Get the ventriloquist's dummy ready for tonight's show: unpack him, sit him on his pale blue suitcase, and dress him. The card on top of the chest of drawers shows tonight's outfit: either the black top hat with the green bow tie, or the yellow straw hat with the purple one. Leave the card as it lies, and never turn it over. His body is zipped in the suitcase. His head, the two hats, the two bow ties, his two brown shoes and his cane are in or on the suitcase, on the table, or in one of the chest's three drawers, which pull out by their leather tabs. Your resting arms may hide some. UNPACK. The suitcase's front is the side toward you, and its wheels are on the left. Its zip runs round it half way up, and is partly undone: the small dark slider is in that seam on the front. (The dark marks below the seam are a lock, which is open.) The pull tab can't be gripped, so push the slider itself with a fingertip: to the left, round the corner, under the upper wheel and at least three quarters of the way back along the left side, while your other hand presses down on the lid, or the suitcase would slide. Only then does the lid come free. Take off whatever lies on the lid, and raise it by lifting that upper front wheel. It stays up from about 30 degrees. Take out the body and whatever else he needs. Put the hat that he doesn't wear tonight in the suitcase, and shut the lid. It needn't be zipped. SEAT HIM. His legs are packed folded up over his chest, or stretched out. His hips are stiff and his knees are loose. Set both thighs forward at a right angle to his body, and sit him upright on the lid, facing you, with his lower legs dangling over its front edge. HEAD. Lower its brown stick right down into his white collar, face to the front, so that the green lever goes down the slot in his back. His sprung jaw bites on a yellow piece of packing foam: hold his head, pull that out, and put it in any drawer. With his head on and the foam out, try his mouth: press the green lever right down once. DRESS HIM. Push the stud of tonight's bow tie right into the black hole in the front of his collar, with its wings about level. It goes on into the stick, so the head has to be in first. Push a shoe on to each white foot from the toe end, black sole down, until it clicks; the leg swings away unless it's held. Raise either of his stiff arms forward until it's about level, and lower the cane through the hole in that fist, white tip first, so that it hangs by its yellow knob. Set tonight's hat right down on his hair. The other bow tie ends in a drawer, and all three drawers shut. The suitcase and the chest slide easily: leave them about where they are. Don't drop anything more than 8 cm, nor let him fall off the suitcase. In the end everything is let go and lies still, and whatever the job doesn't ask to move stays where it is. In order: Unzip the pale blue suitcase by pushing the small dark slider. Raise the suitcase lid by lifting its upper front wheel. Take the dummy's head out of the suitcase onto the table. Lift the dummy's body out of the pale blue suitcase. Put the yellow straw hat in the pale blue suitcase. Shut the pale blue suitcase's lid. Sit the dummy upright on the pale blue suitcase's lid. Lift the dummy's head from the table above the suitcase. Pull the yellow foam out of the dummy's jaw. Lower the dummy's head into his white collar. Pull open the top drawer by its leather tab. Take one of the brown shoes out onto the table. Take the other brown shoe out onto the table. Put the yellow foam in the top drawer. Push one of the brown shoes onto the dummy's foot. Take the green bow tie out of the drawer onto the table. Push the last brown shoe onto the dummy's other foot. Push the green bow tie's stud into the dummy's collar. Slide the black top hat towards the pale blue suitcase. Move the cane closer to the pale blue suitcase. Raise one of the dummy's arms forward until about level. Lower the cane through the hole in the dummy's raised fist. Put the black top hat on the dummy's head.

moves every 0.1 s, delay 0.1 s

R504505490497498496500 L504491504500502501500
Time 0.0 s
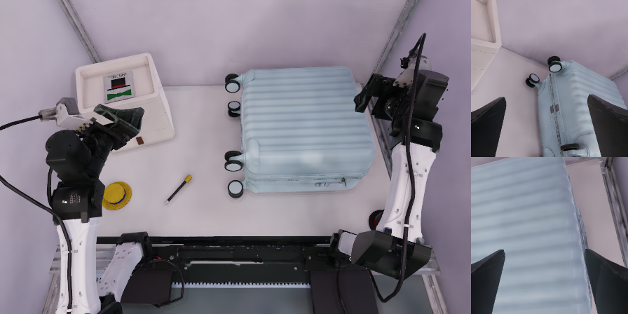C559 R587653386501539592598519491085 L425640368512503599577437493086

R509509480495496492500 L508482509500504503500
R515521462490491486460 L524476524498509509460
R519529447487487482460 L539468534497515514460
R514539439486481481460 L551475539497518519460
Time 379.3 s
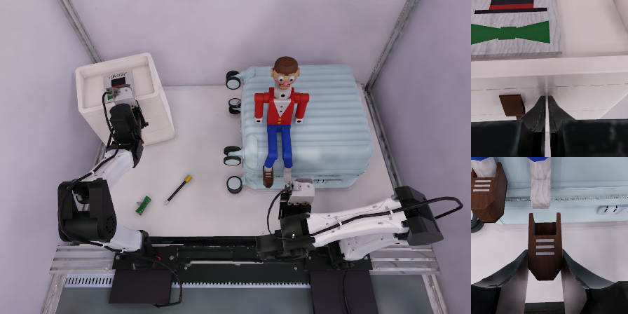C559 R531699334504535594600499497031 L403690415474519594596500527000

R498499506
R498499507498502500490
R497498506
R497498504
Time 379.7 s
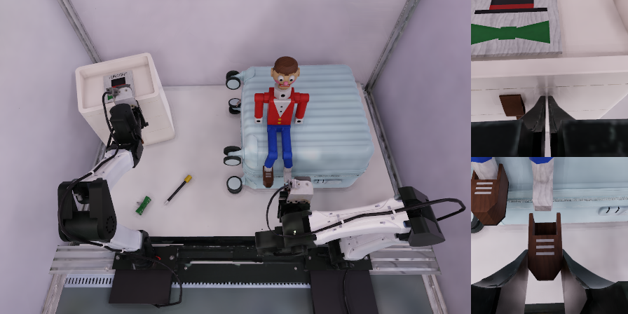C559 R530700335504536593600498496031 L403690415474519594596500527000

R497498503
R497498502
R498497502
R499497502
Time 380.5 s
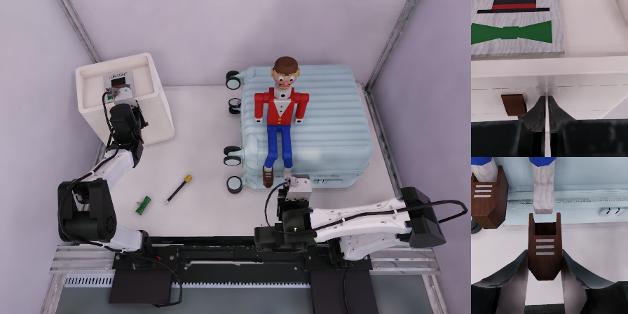C559 R530700336505537593600498496031 L402690415473519594596500528000

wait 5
R500500501
hold
R501500503
R501500504
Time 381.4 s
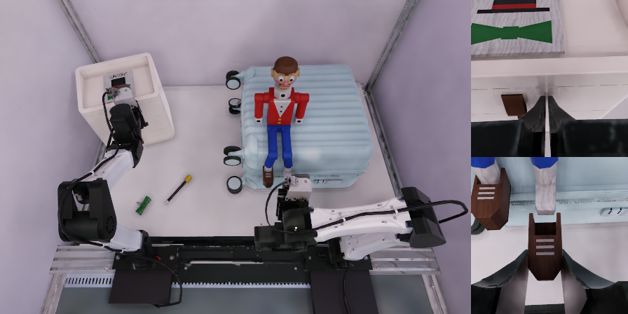C559 R529699336504537593600499496031 L402690415473519594596500528000

R502501505
R502502505
R502503505
R502505504501499497490
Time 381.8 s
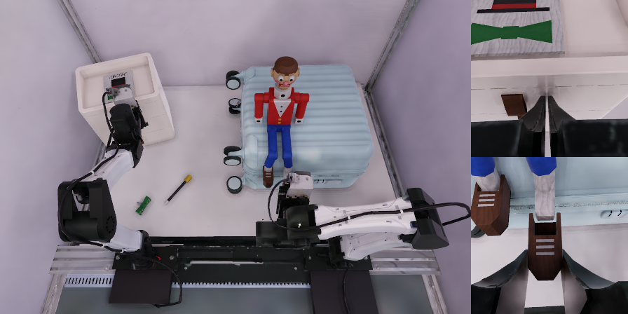C559 R529698337504537593600501495031 L402690415473520594596500528000

R502506504501499497490
R502506505501499497490
R503505506501500497490
R504504506501500497490
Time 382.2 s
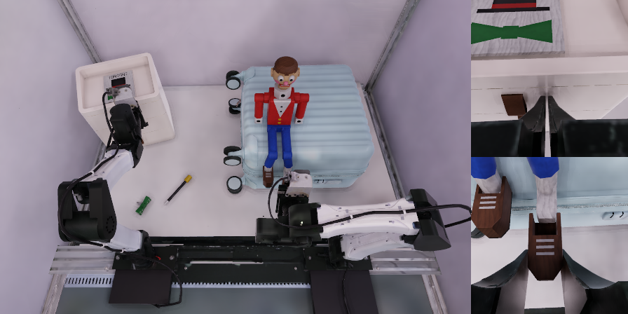C559 R529698338504538592600501496031 L402690415473520594596500528000

R503503506502500497490
R503502506502499497490
R503501505502499498490
R503499505502500498490
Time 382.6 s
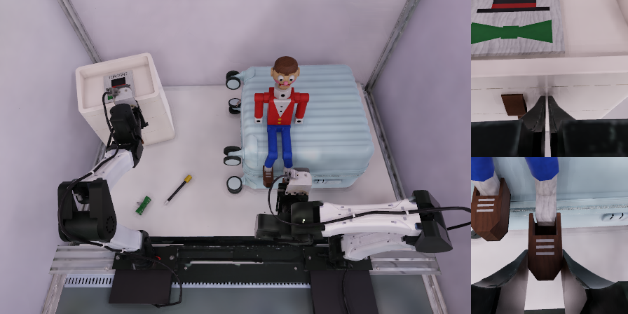C559 R529699339504539592600500496031 L402690415473520594596500528000

R502499504503500498490
R502500504503500498490
R502500504503500498490
R502500504503500498490
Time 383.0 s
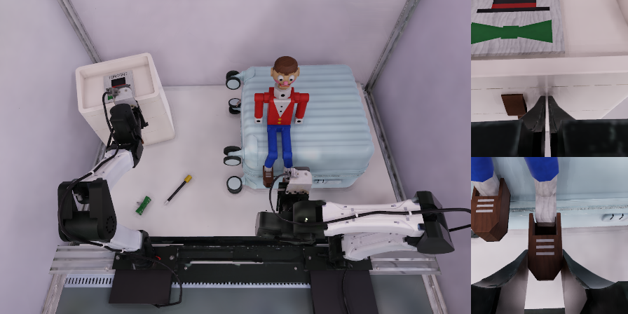C559 R529699339504540592600499496031 L402690415473520594596500528000

R502500504504501499490
R502500504503501499490
R502499503503501499490
R502499502
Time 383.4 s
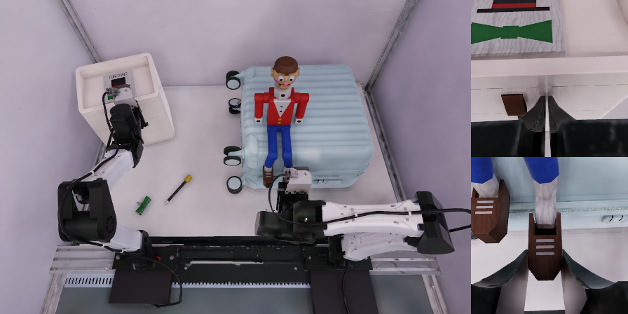C559 R530699340504539592600499496031 L402690415473520594596500528000

R502499501
R502499501
hold
hold
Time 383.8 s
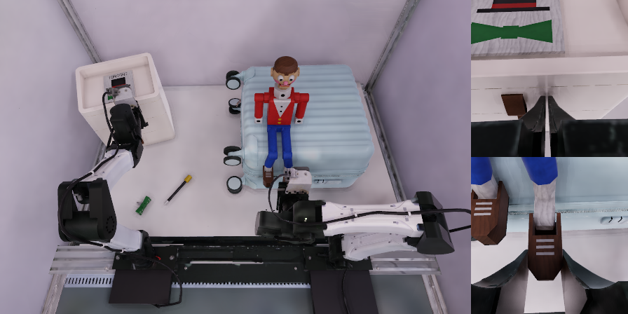C559 R530699340504538592600499496031 L402690415473520594596500528000

hold
R501499501
R501499502
R501499504500499499490
R500499506
R500499508
R498498508
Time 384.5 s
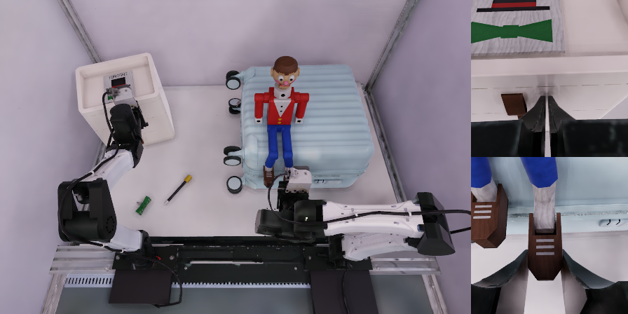C559 R530699341505537593600498495031 L402690415473520594596500528000

R497499508
R495499508499497501490
R494499508498497502490
R494499509498497503490
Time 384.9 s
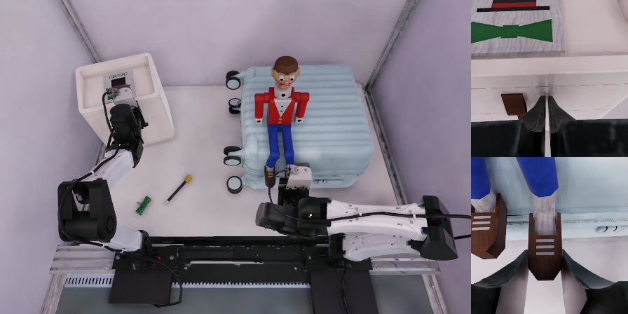C559 R531699344506536593600496495031 L402690415473520594596500528000

R493500506498497503490
R492500507498497503490
R491500508498498502490
R491500509498498503490
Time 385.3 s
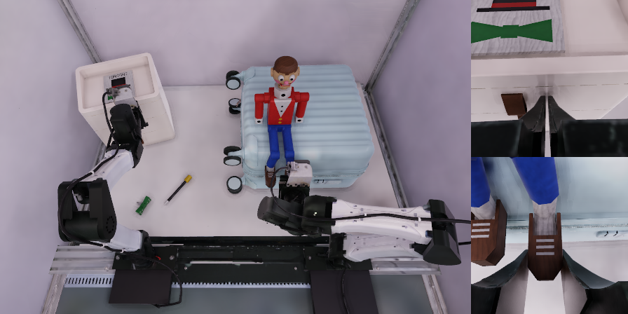C559 R532699346505536593600496496031 L402690415473520594596500528000

R491501509499498503490
R491501510499498503490
R500500500500500500490
R500500500
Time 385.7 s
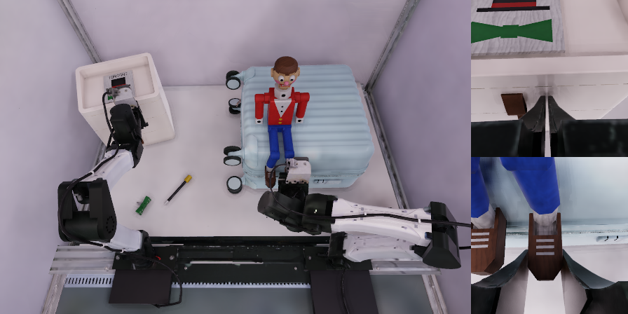C559 R532699348506536593600496495031 L402690415473520594596500528000

hold
hold
hold
hold
R500500500
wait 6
R500500500500499501490
hold
hold
R500500500500498501490
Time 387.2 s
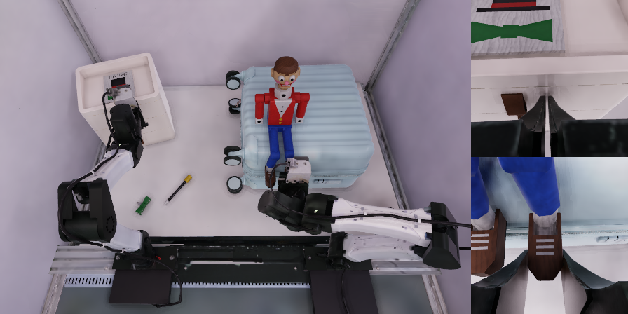C559 R532699348506536593600496495031 L402691415473520594596500528000

R499500500499497502490
R499501500499497503490
R497501500499497503490
R496501500499497503490
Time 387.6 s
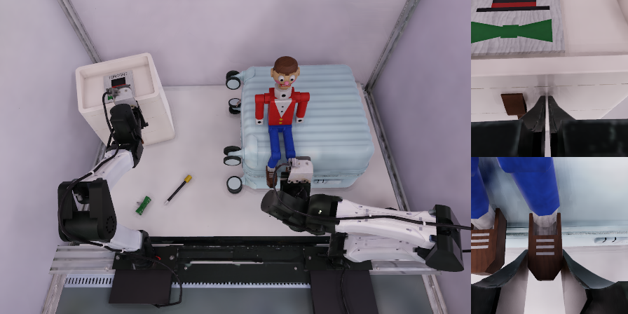C559 R533698348504536593600496497031 L402691415473520594596500528000

R495501501499497503490
R495501502498497503490
R494500503499498503490
R494500504499498503490
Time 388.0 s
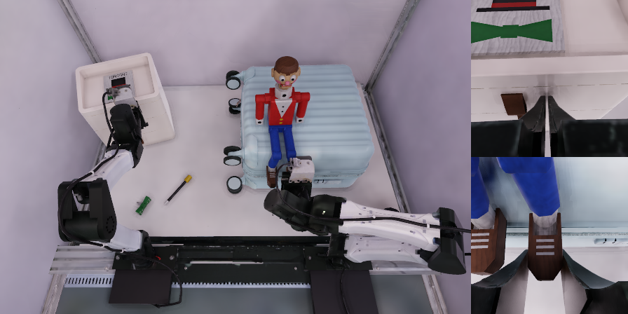C559 R533698349503537593600496499031 L402691415473520594596500528000

R494500505499499503490
R494499505500499504490
R494499506500499504490
R494498506500499504490
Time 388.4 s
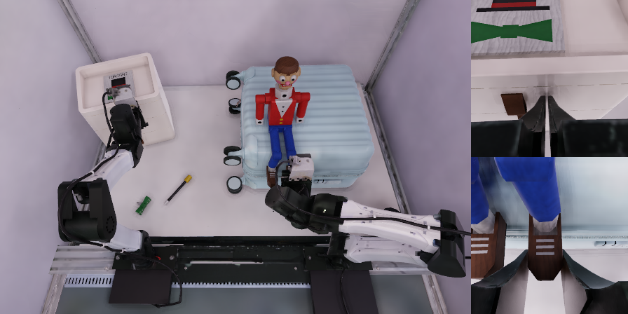C559 R533698350502537593600495499031 L402691415473520594596500528000

R494498506500499504490
R494498506500499504490
R494497507500499504490
R494497508501500505490
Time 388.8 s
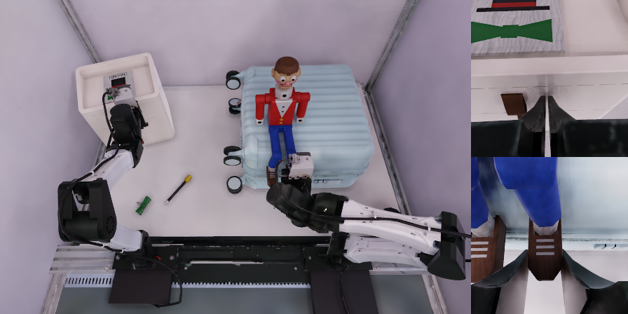C559 R533698351502538593600495500031 L402691415473520594596500528000

R493497508501500505490
R500500500500500500490
R500500500
hold
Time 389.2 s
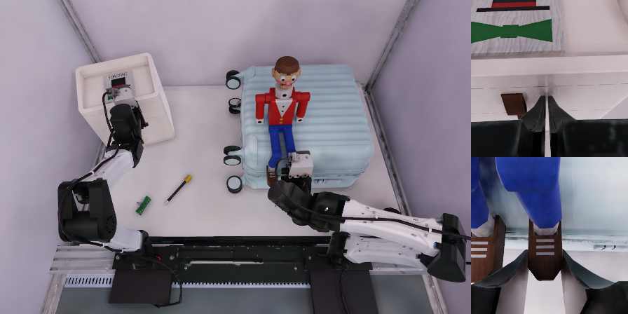C559 R533698351501539592600494502031 L402691415473520594596500528000

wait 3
R500500500500500500516
R500500500500500500516
R500500500500500500515
hold
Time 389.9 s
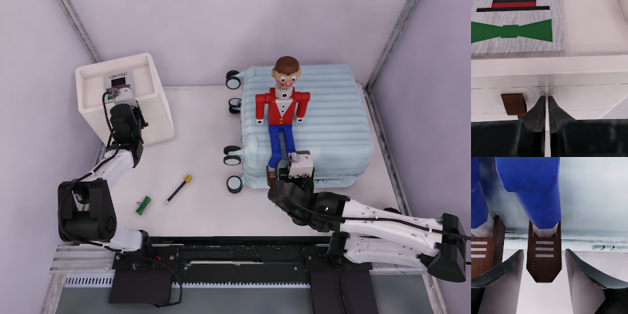C559 R534698351501538592600493502046 L402691415473520594596500528000

hold
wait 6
R499500495 L502499493
R499500490 L504498485
R500499482 L506489473
